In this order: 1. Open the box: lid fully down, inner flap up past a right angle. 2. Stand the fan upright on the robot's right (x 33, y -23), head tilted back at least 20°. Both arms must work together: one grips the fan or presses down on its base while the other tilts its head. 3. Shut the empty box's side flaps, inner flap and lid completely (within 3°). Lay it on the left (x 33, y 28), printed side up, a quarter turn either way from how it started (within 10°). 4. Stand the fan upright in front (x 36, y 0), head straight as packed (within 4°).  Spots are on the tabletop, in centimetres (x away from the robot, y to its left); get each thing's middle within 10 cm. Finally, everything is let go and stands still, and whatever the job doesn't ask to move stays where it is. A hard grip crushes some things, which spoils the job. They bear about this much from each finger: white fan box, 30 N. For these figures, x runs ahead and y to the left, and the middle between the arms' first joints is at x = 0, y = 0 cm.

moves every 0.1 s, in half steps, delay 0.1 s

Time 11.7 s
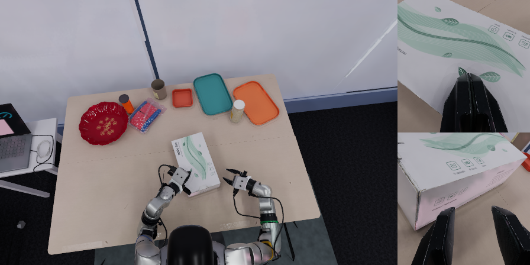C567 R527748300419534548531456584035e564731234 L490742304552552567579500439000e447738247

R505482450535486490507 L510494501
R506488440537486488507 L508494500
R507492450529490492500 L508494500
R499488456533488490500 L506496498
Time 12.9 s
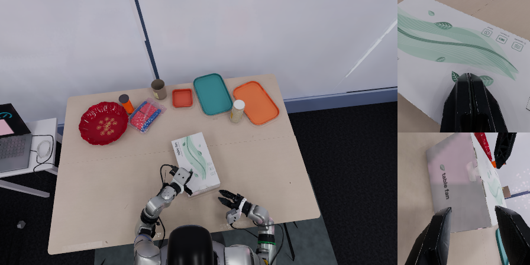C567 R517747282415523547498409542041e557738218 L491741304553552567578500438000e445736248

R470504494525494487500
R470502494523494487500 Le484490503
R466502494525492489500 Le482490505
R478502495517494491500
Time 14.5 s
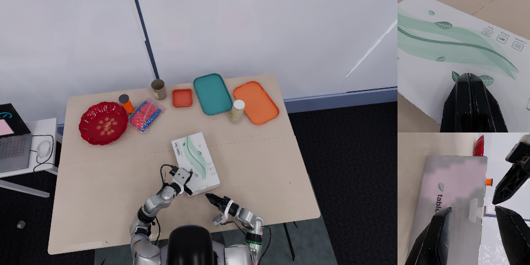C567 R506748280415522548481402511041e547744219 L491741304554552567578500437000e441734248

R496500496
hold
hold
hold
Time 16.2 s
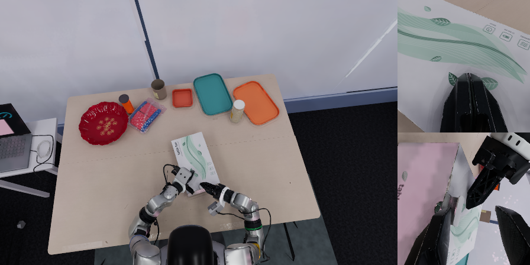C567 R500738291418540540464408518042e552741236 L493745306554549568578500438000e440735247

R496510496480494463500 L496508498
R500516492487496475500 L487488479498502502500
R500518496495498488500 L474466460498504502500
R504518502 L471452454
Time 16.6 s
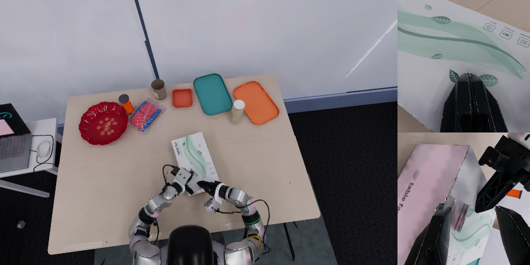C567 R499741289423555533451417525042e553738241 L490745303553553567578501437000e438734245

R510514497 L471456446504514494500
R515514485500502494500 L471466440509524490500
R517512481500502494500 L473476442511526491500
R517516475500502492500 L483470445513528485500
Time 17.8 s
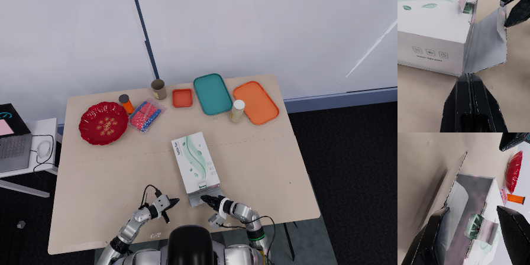C567 R504745277424555534451416524049e557739226 L477747276578546542549498413000e420724217

R520472503504506504500 L512506493508512494500
R518478503504504504500 L512502495508510494500
R516480505504504502500 L510500497506508494500
R514482505504504502500 L510498497506508494500
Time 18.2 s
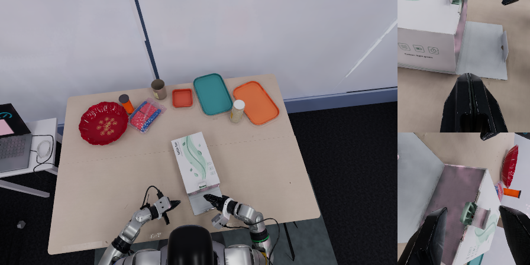C567 R507741277423552536454415524049e558738225 L479750274581545538544498410000e420725217

R514482503 L510498499506508494500
R514484503504504502500 L510498499508508494500
R512488505 L510494501508506494500
R508492504 L508488502508504494500
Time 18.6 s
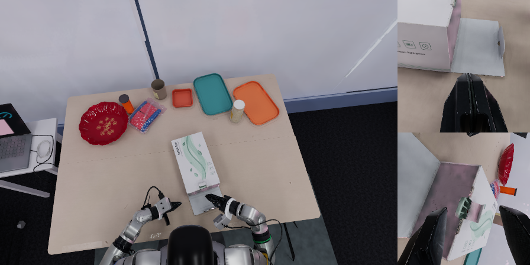C567 R508738276422550537456414524049e559737225 L479753273582544535541497409000e421725217

R506496504 L508486502506502496500
R506496504 L506484504506502496500
R506498506 L506484504506502496500
R506498506 L506484504506502494500
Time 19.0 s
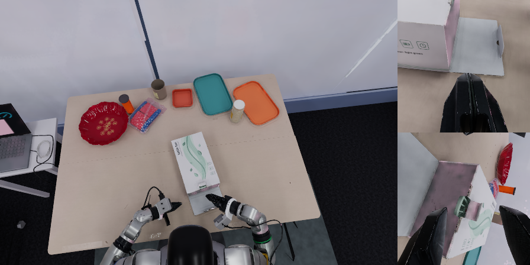C567 R508738277422550538456414523049e559737224 L480752273583544535540498408000e421726217

R504498504 L506484504506502496500
R504500504 L504488504
L502494502
hold
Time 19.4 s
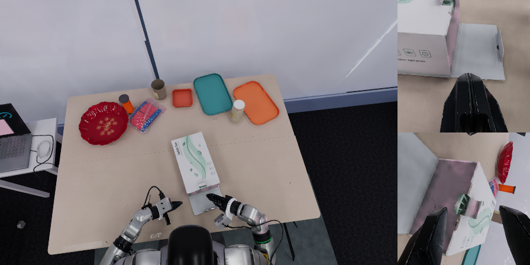C567 R509738277422550538456413523049e560737225 L480751274583542536539500408000e421726217

hold
hold
hold
R501522510500502502500 L526516498
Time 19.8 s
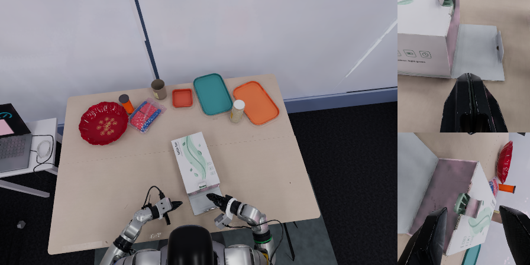C567 R509738277422550538456413523049e559737224 L480751274583542536539499408000e422727218

R505542520502506502500 L552530495
R504560526500506502500 L571544492
R503548516 L553536489
R499546516500502500500 L553536487
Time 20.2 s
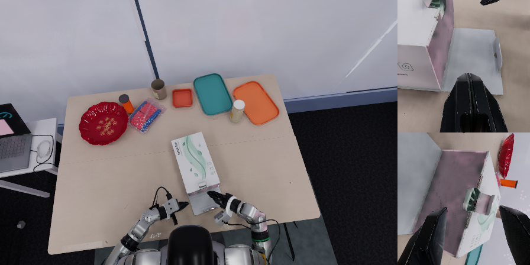C567 R510745281423548542458413525049e556739224 L490755273584541535539499408000e426732220

R493544520 L559540487
R491546521500502502500 L569540486
R483538519 L566544476
R473530518 L564544466
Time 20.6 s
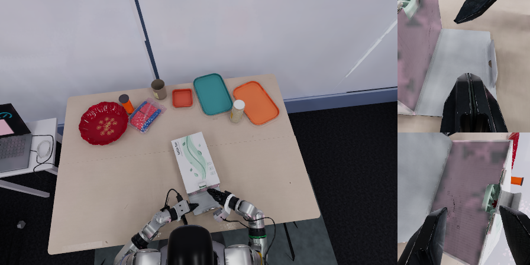C567 R509752285423547543460412525049e553742226 L500761272584541536540498408000e431737221

R477524511 L551534453
R488526503 L537522442
R494524498 L519516455
R496526498 L514512471
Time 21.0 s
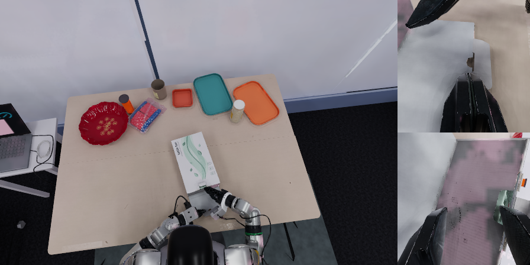C567 R506755287423547543459412524049e550743227 L506766265583543536540499408000e434738218

R498518494 L481498487502504500514
R501516490 L452484491500502500508
R503514488 L444476497498502502505
R503512486 L444468505498500496508
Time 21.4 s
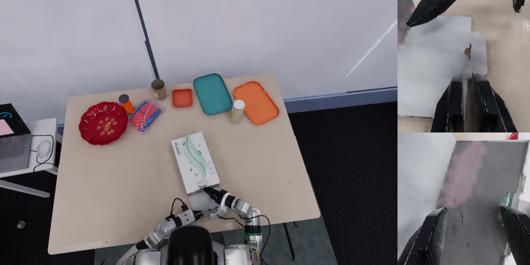C567 R506756286422544544462410523050e550743226 L498765265582544536540501408007e430735216

R503510484 L441462511500502494510
R505510484 L445470509500500494506
R505510484 L449484523502500492530
R505512484 L448502535503500490529
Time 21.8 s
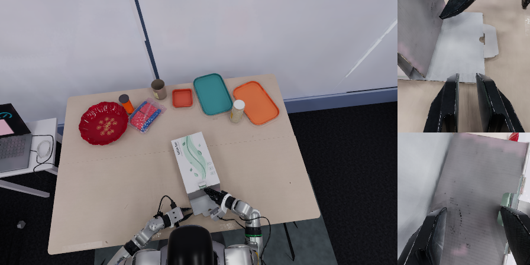C567 R506756285422544544462410523050e550743225 L489760267584542536539500408028e424730215

R505512484 L448514537502500494517
R527494482496498496500 L469508522
R551478477496494496500 L488502507
R543468482
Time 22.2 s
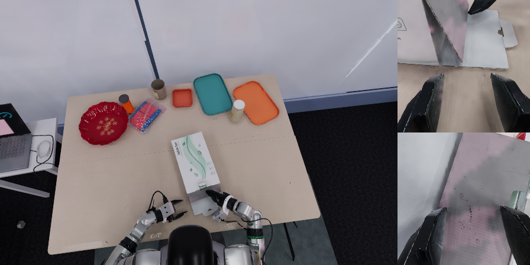C567 R513755283424549542457413524051e554740225 L482762272584539537540500408045e424729216

R540474498502488506484
R546490507500486506484
R553494511500484504491
R532494506498490506500
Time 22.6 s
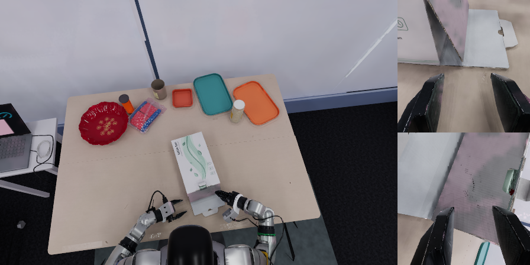C567 R520754284421549537455413521035e560736227 L482762272584539536540500408045e424729216

R526496504498490506485
R522496503500490506485
R526496506500490504492
R522498503500492502500
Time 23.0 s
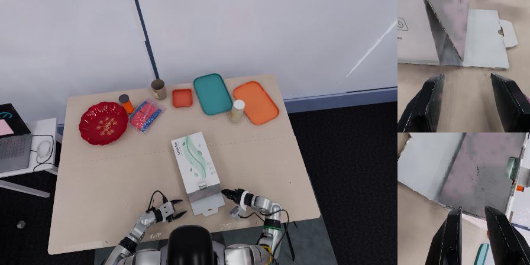C567 R524753285418547532457412518021e563733232 L482762272584539536540500408045e424729216

R520502501
R518504501498494500500
R518502503e513480515
R520500505500496500500e513478517
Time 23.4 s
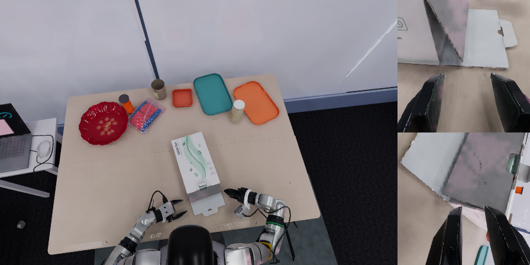C567 R528753286417547529457412517021e564731236 L482762272585539536540500408045e424729216

R516504501
R506502500
R504500500
R502498502
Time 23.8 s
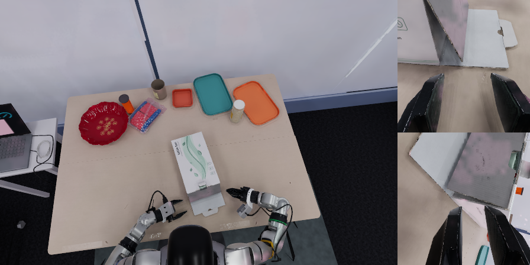C567 R529754286416547528456412517021e565729237 L482762272585539536540500408045e424729216

R502498502
R502498502
R502496502
hold
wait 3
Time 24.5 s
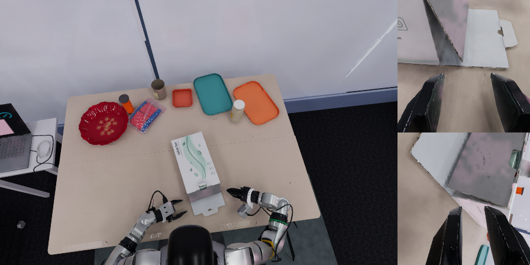C567 R529754286416547528456412517021e565729237 L483762272585539536539500408045e424730217

L518506505500502500500
L533514510500504498500
L539516510
L536516506
L534510506
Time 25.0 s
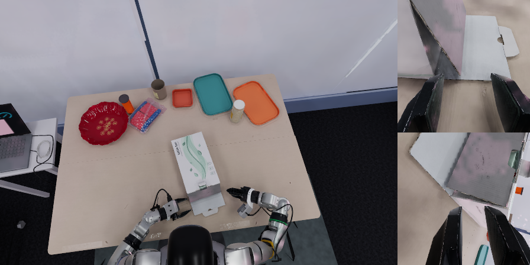C567 R529753286416547528456412517021e566728237 L488763273586537534537499407045e426733219

Re512484499 L536506508
Re514480499 L533482486502500498500
R502510498 L528458462504500492500
R496510496 L525440447507502488500
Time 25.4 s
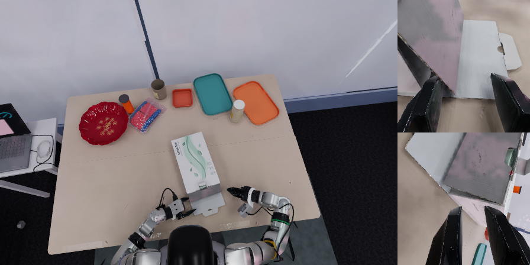C567 R529753286416546528457411516021e567727237 L494761272587536535538499407045e428734220

R502504498 L518426465507502486472
Re512480499 L509416486509500484472
Re514478499 L504414496507500484484
R472510498500504498490 L495418516507498482485
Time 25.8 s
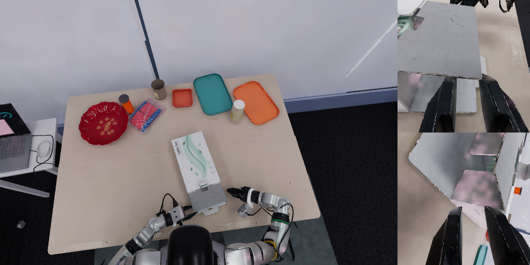C567 R530753286417548528455412517021e567727236 L496748267589527535537500407018e426731217

R438516498500508502490 L490426529505498484487
R420510499502512502494 L486430539505498484495
R416504505504514504494 L486444539505500486496
R416506505504516502494 L486460541503500486500
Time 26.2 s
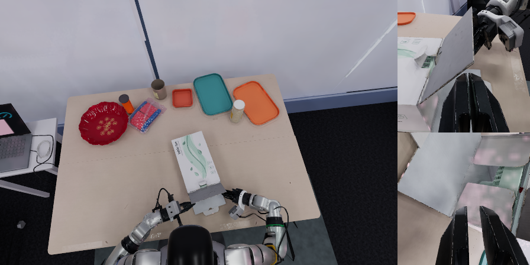C567 R518757285419548532456412520008e565730232 L494735273591518537537501407000e424730220

R418508503502514502500 L484472541503498488500
R436510506502510500496 L460486536503504486536
R453510511 L436498530505510486536
R465510512 L422506529505510488526
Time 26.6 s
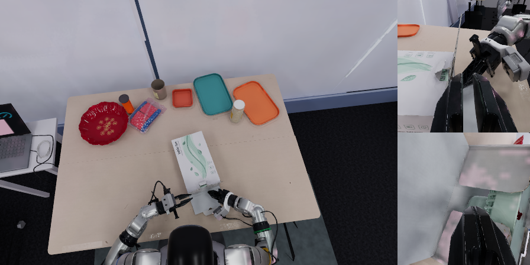C567 R507759286421547539459412523000e560736230 L489733279594510533533499406029e424730223

R461508516 L447506521502504492507
R457510518 L473500510
R463510508 L492496506
R474508494 L496496504
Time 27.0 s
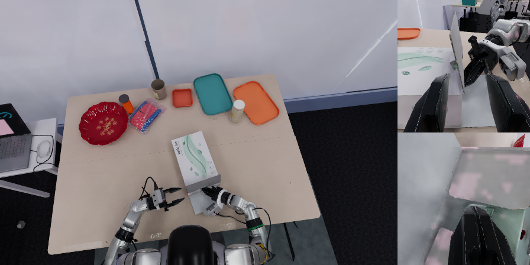C567 R500760290421547539459412523000e556739232 L482734281595507531531499405035e424730223

R485502475500494498500 L496498504
R486496463502488500500 L496498504
R483492451502478502500 L498498504
R479490447502474502500
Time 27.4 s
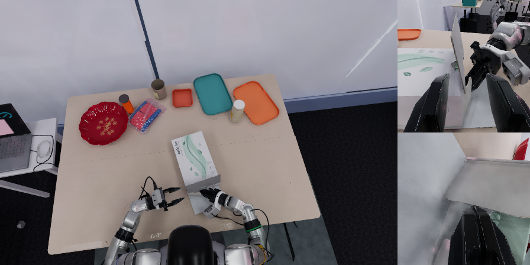C567 R499761285421549536456413522000e556739231 L482734281595507531531499405035e424730223

R471490440502466504500
R468492438502460506500
R459494444500456506500
R453494451498456504500
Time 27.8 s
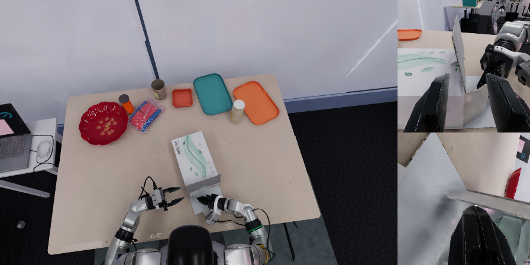C567 R494760276414549517452413509000e556738233 L482733281595506531531499405035e424730223

R446496461498474504500
R444500467498490504500
R445498483498504504500
R450500495500506500500
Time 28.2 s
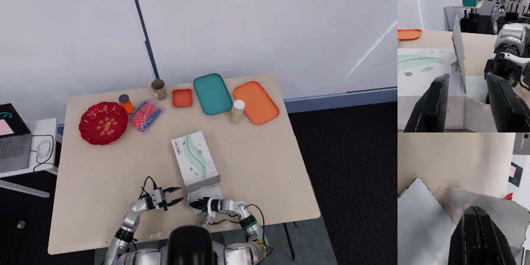C567 R485759272413547511453412508000e553740235 L482733281595506531531499405035e424730223

R458500502500506500500
R462500504502506500500
R469500508
R473498508502502502500e489502511
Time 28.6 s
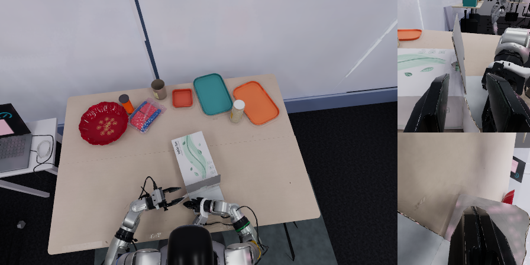C567 R480759274413548514453412510000e549742235 L482733281595506531531499405035e424730223

R480500507502502500500
R484500503
R500496492502502504500
R515490483504502508500
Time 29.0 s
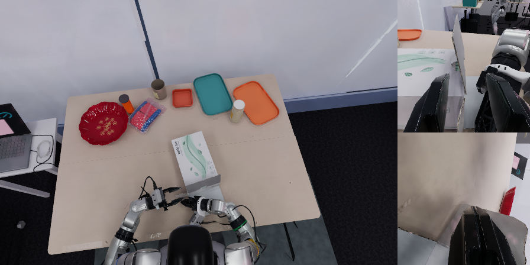C567 R479760275414548517453412512000e549743235 L482733281595506531531499405035e424730223

R521488479503504510500
R517482483505502510500
R511484487506500508500
R509486486506500508500
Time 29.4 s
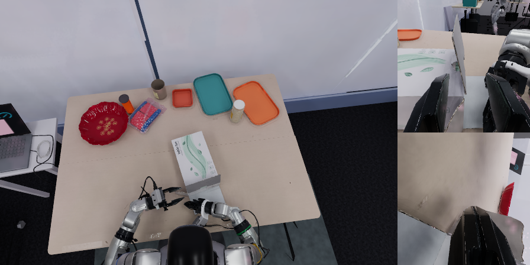C567 R483759273413546520456411512000e551742231 L482733281595506531531499405035e424730223

R509488486504500508500
R509488486504500508500
R509488486504500506500
R503490486504498506500
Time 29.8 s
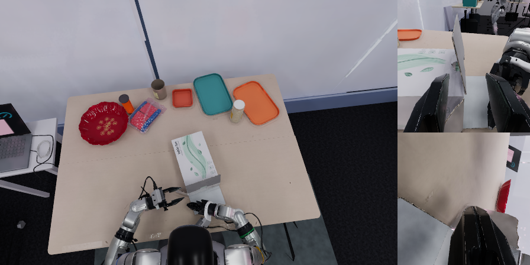C567 R486758272412543522459410512000e553741228 L482733281595506531531499405035e424730223

R499490490502498504500
R494492492
R494494492
R494494492
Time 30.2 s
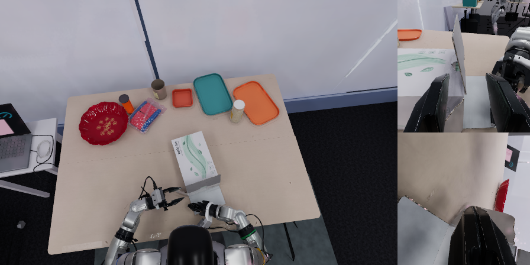C567 R486758271412543522459410511000e554741228 L482733281595506531531499405035e424730223

R494496492
R494494494
R496496494
R498498496
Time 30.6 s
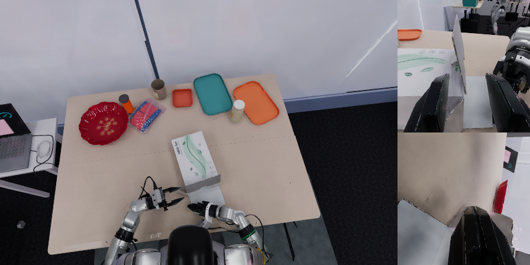C567 R486757270412542521460409511000e554741228 L482733281595506531531499405035e424730223

hold
hold
hold
L525502515494500498494
L548502533486500495494
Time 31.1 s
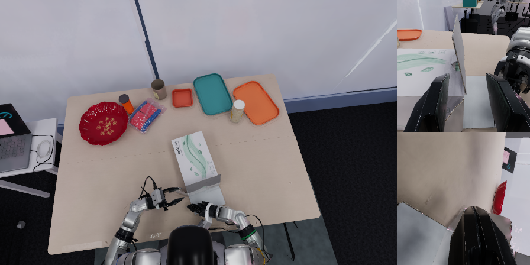C567 R485757270411541521460409511000e554741227 L483733282595506531531499405034e425730225

L550506531484500497500
L555512523486500499491
L563512520492498502493
L552508505506500504486
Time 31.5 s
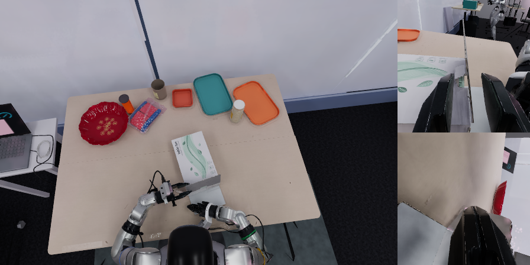C567 R485757270411541521460409511000e554741227 L494732288595505531531492405021e428733231

L527512490515500511486
L509506486516500509488
L505502490510500505492
L502502496504500502494
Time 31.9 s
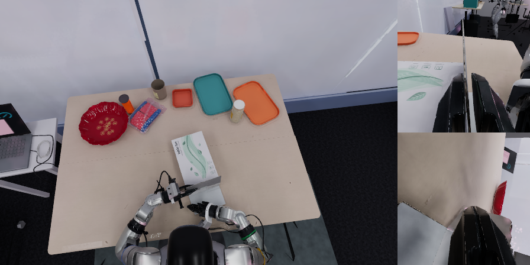C567 R485757270411541521460409511000e554741227 L497733286595506531532498405002e430734233

L502502498
L500502498
hold
hold
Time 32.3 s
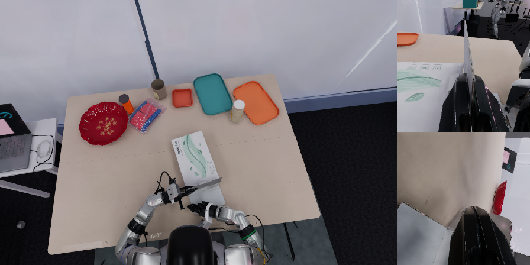C567 R485757270411541521460409511000e554741227 L497733286595506531532499405002e430735232

R504498500504502504514 L488502499500488502499
R508496502508502508508 L474502496500474502499
R514496509510504509510 L464502498500464502499
R515498513510504507500 L464502500500462502499
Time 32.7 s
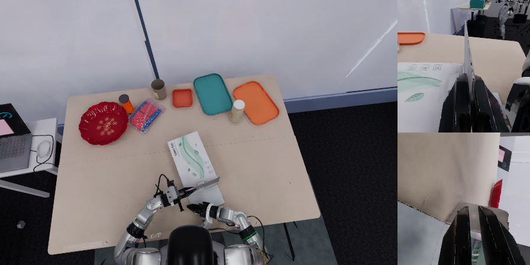C567 R486756271409535524466406509011e554741226 L493733285589506545545499411002e429735226

R513498517510504509510 L464502502500462502499
R513498523508504508507 L464502502500460502499
R510500529508504508511 L464502506500460502499
R508498533507504510508 L463502508500460504499
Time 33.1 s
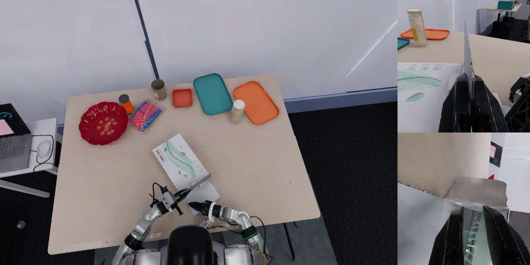C567 R488755274408529526472404507022e554741227 L488733285579506561561499421002e429735218

R504498538505504510511 L465502510500460502499
R502498542505502510507 L465502508500458502499
R497498548503504510511 L463502512500458502499
R495500550501504510508 L465502510500460502499
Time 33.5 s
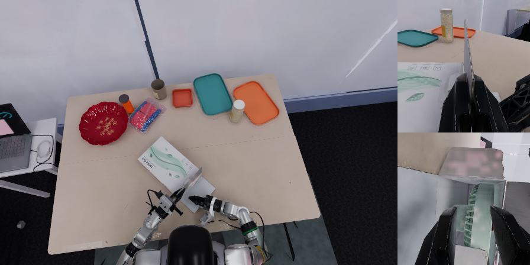C567 R488754281407521529479402504035e553741231 L482733286562506578578500438002e431735212

R491498550501504510511 L469502510498464502499
R491500544502502508507 L473502510498466500499
R492502536500502506500 L480502507500474500499
R492504530500502504507 L484504505500478500499
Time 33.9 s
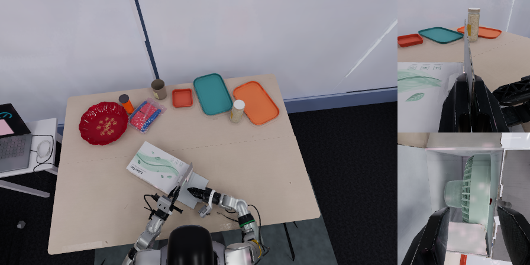C567 R486753289406514531487401505046e550741238 L478733289545507589589500455002e434736209

R490502525500500502507 L488502503500484502499
R491500521502500502500 L490502503498486500499e500500500
R493500520 L492502502498488500499
R493500518502500502500 L492504502498488500499
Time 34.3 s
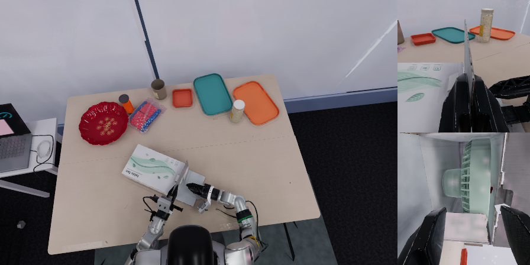C567 R485753292406512531489401505051e549741241 L476733289538507592592501462002e435737209

R493500518 L494504500498488498499
R493498518502500502500 L494502502498488500499
R495498512 L494502500498492500499
R496500508 L496504500
